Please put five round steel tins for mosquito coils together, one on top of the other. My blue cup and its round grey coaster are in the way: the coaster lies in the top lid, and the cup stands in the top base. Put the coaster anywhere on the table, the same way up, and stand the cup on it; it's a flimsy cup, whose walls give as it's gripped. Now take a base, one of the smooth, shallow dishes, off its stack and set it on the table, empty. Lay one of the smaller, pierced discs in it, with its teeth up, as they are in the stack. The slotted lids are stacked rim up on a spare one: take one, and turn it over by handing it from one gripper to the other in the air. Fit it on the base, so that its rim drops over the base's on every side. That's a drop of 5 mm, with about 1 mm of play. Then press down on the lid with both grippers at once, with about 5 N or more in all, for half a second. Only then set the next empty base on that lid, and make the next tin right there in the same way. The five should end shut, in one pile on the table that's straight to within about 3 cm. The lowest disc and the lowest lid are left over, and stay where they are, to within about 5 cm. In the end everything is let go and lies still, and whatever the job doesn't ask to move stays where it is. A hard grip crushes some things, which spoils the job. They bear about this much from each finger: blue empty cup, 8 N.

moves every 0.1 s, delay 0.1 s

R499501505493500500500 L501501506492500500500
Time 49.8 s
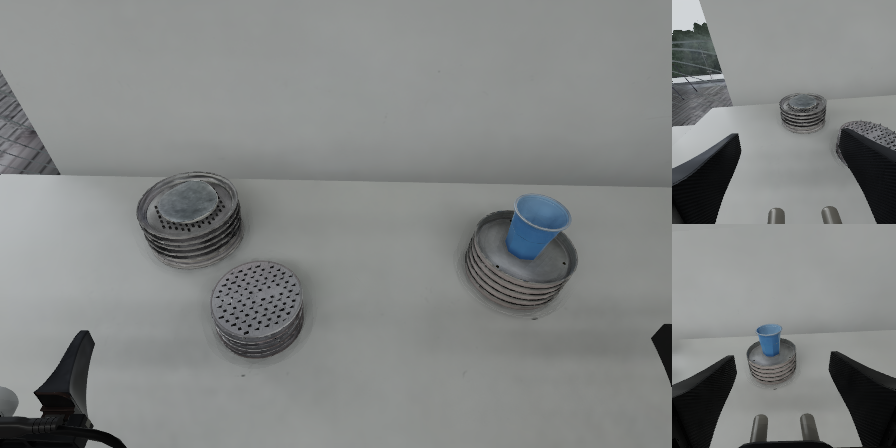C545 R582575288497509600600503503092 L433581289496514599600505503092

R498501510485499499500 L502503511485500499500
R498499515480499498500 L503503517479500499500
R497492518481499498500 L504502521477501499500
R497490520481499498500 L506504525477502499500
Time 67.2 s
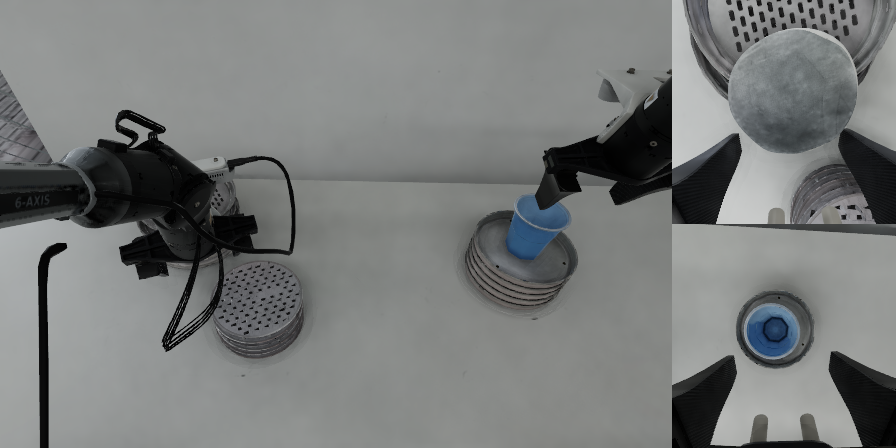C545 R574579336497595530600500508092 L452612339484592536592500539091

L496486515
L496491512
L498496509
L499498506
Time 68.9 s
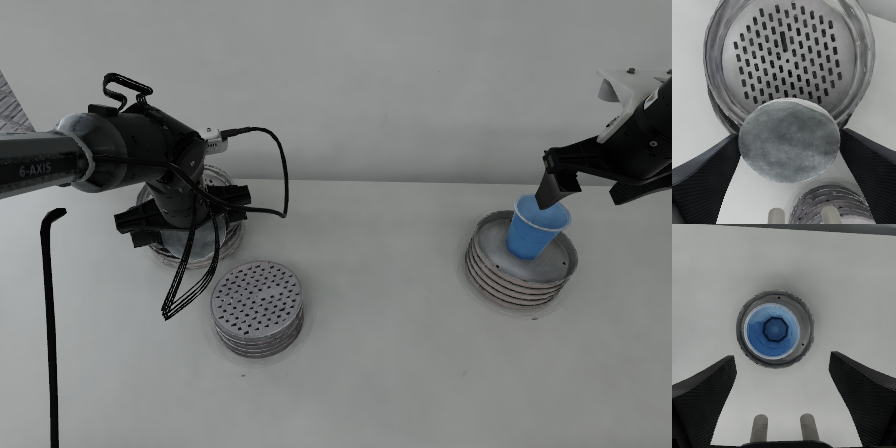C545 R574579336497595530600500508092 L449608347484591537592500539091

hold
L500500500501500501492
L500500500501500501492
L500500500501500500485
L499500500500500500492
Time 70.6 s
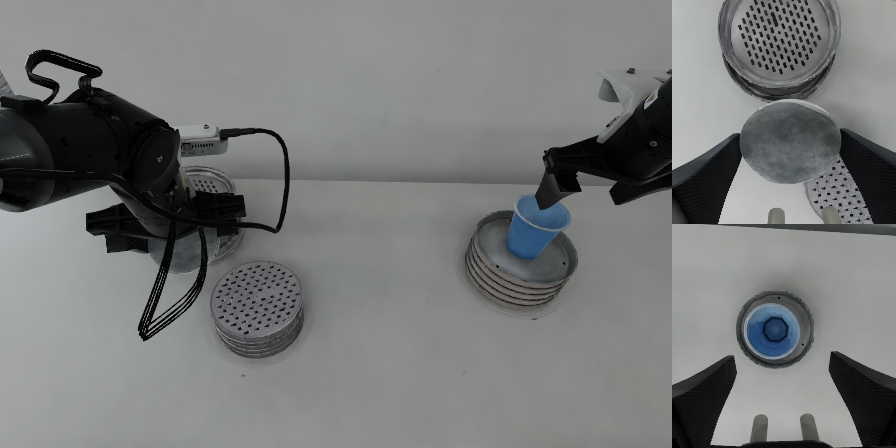C545 R574579336497595530600500508092 L452597330490592537598502520088

L512502462495517501490
L512505461495517500490
L512507460495518500490
L512508463495516500490
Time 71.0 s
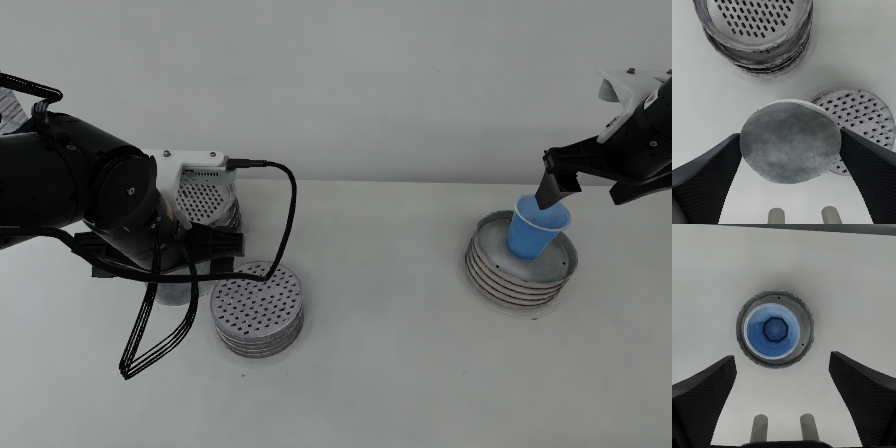C545 R574579336497595530600500508092 L455596317496593536600503502088

L513513463494517501490
L513517462492518501490
L511517469492515501490
L510523469490516502490
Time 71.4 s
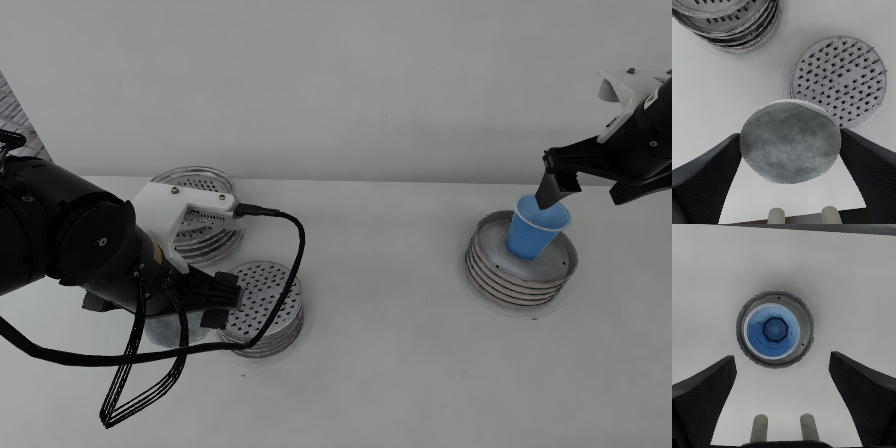C545 R574579336497595530600500508092 L458598306501595532598504483088

L510528467488517503490
L509525474489513502490
L508526477488512502490
L508526479488511502490
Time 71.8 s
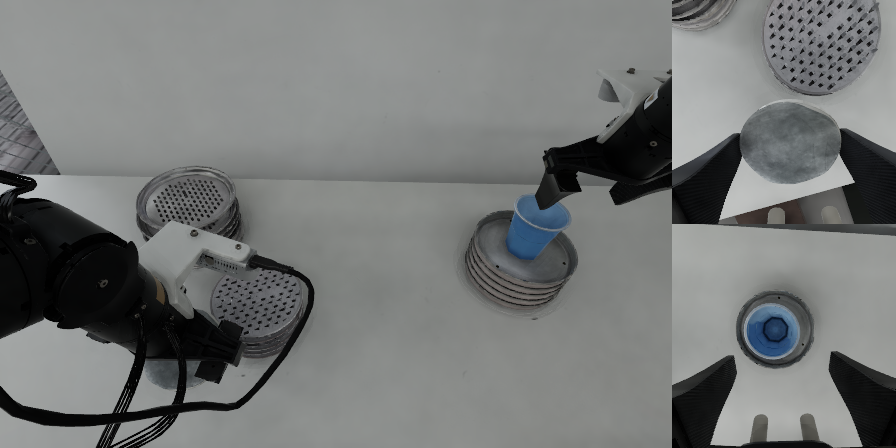C545 R574579336497595530600500508092 L459604298503597524595505468088

L507528479487511503490
L506524483489508502490
L505522486489506502490
L505522487489505502490
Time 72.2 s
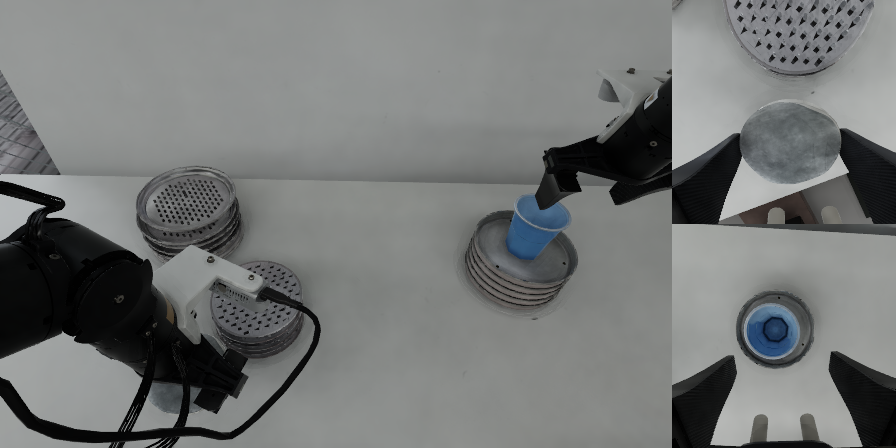C545 R574579336497595530600500508092 L460609294503599517591505458088

L505522487489504502490
L504520487490504501490
L504518488491503501490
L504518488491503501490
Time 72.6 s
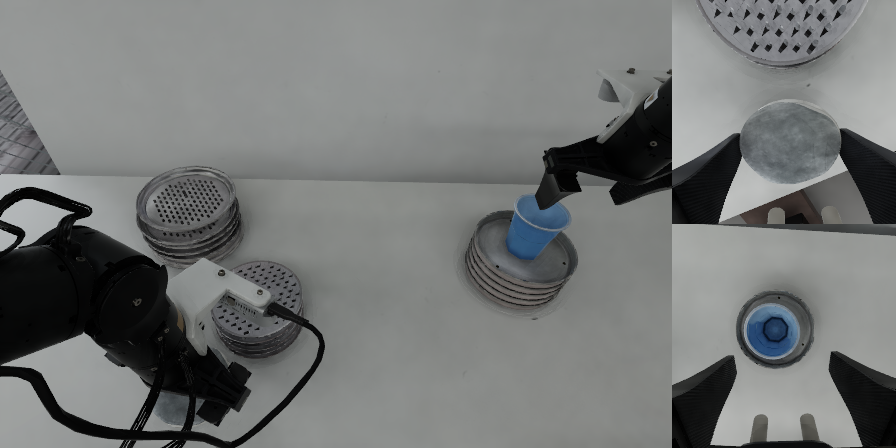C545 R574579336497595530600500508092 L461612292502599511589504454088

L503518488490503502490
L503518487490503502490
L503515489492502501490
L503512490493501501490
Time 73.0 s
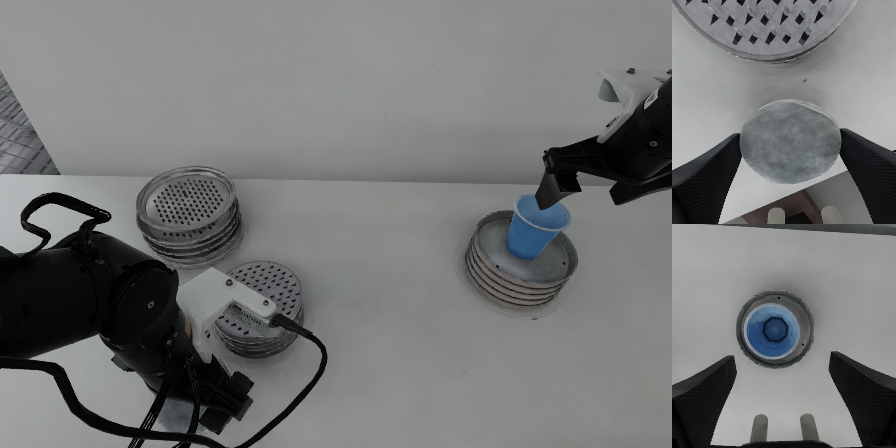C545 R574579336497595530600500508092 L461614291500600508587503451088

L502510491494500500490
L502510491494500500490
L501510491494499500490
L501509491494499501490
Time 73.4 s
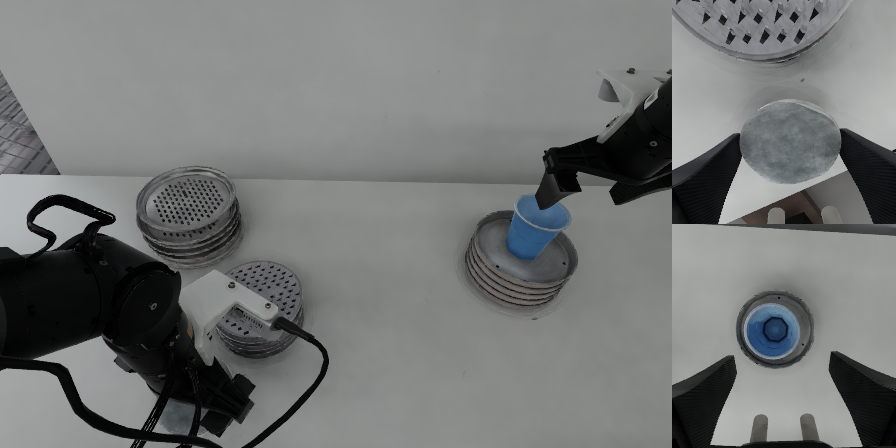C545 R574579336497595530600500508092 L462615291501600507587503450088

L501507493495499501490
L500505495496500500490
L500502496
L500501497
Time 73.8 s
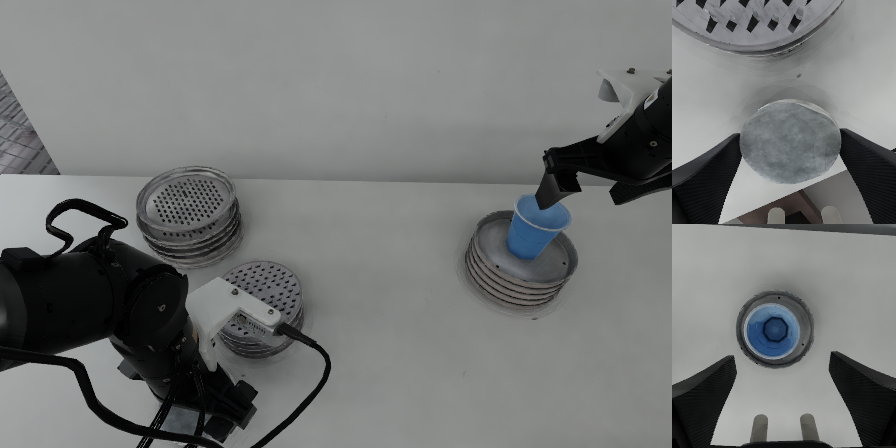C545 R574579336497595530600500508092 L462617289501600503587501450088

L499500498
L498500499
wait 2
R495511510502498500500 L499505499
R490520519504497500500 L500511499
R487526525505497501500 L500513500
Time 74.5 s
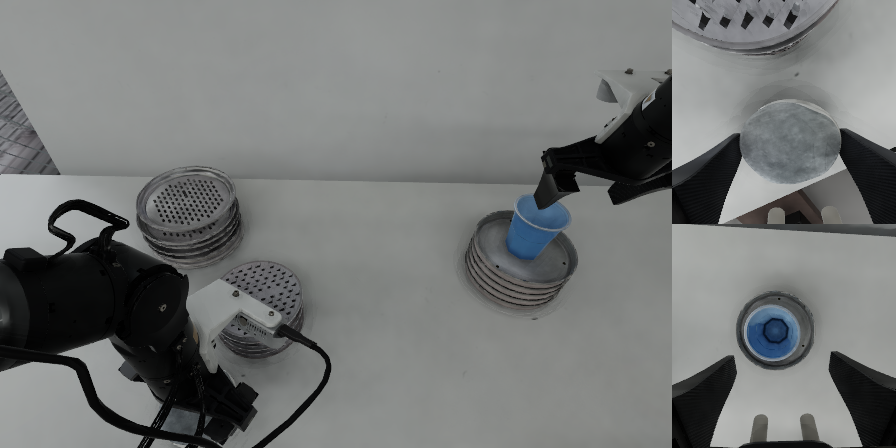C545 R573581339497595532600500509092 L462618288500600501587500450088

R489529519504497501500 L501513502
R493527512 L502511504
R496523507 L502509503
R497515504 L501507503
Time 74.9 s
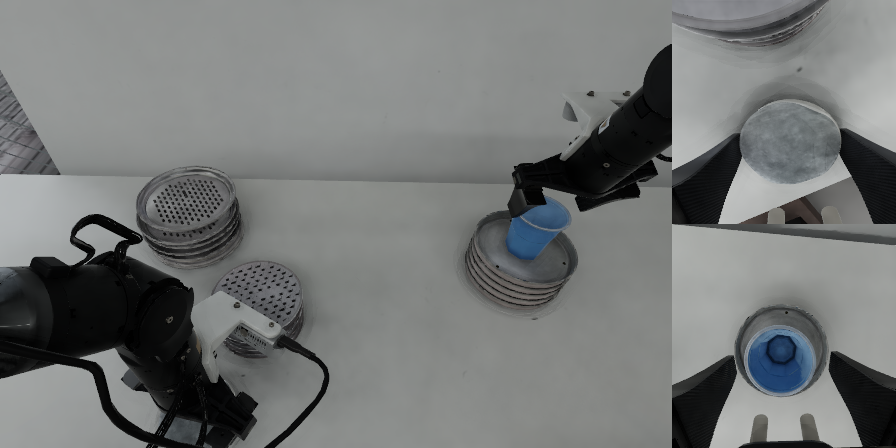C545 R571591343496594534599500512092 L462622288500600500587500450088

R497512503 L501504503
R498510501 L501501503
R498510501 L502500503
R498510500 L502500503
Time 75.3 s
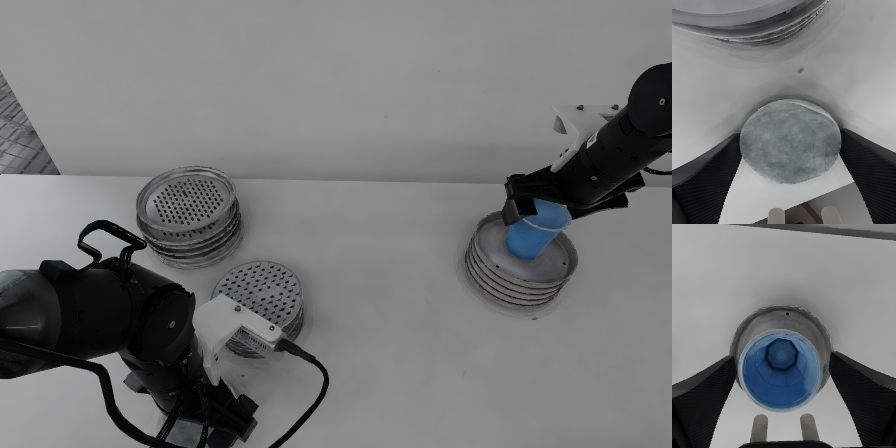C545 R571594344496594534599500512092 L462623288500600501587500450088

R498509500 L501500502
R498509500
R499508500
R499505500
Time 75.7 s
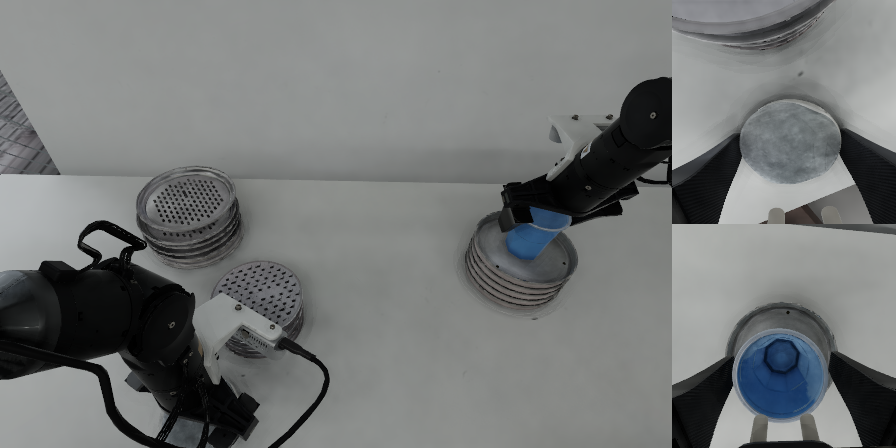C545 R571597344496594534599500512092 L462623289501600502587500450088

R499502500
hold
hold
hold
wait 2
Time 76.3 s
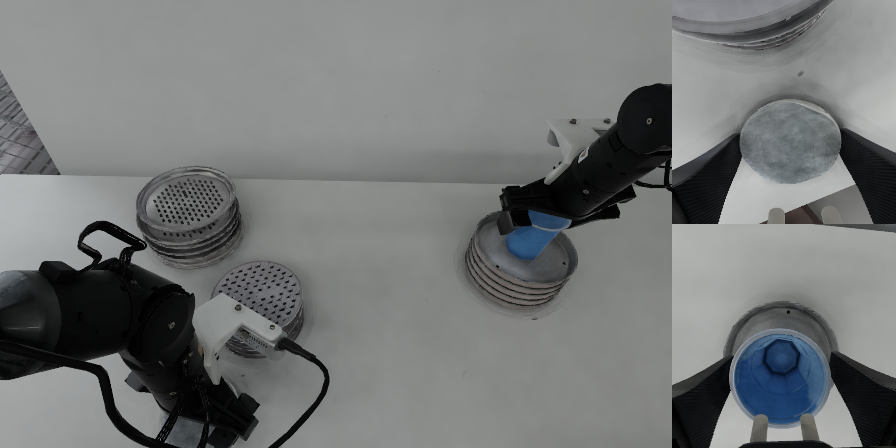C545 R571598344496594534599500512092 L462623289501600502587500450088

hold
hold
hold
hold
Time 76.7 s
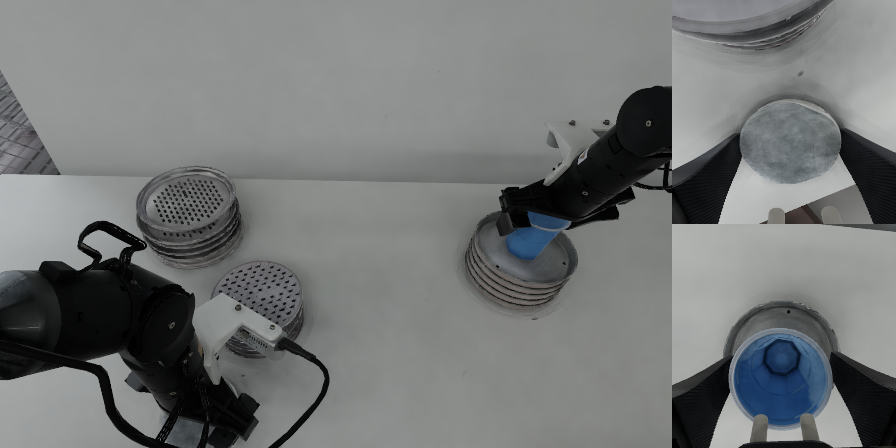C545 R571598344496594534599500512092 L462623289501600502587500450088

R499498500500500500495 L500500500500500501514
R500498500500500500495 L500500500500500501505
R500499500500500500495
R500499500500500500495
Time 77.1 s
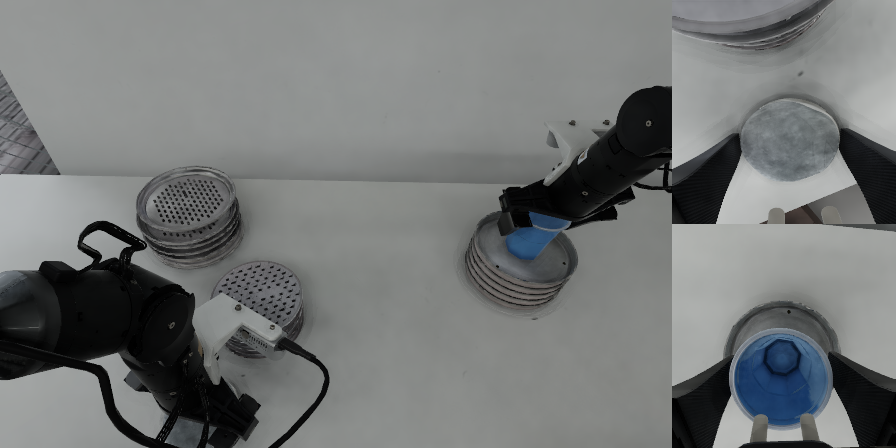C545 R571598344495594534599500512087 L462623289501600502587500450091

R500499500500500500495
R500499500500500500495
R500499500500500500495
R500500500500500500495
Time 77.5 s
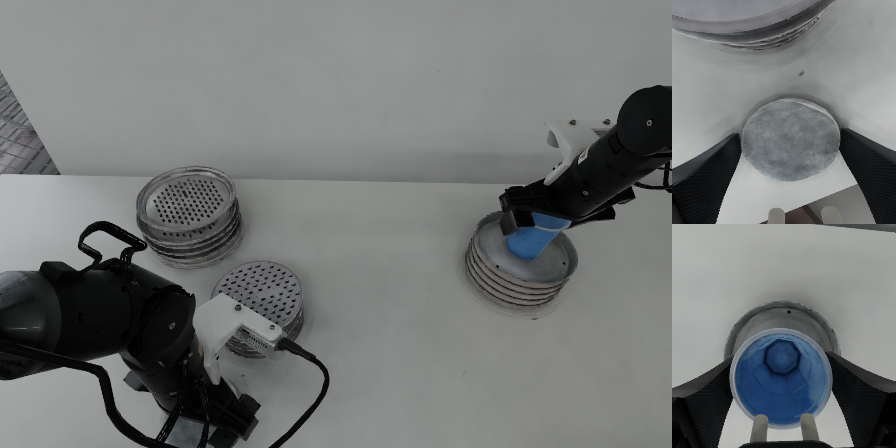C545 R571598344495594535599500512079 L462623289500600502587501450091

R500500500500500500495
R500500500500500500495
R500500500500500500495
R500500500500500500495
